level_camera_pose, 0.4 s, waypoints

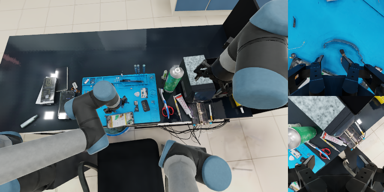R 248 466 199, 0 100 -4, 78 -3 -62, 85. L -149 735 172, -1 100 0, 81 1 58, 40. Camera 755, 0 95 32, 100 0 0
R562616300500600496578497438085 L463684293499600500581501558040

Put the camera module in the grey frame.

L463680293500600500581500558023
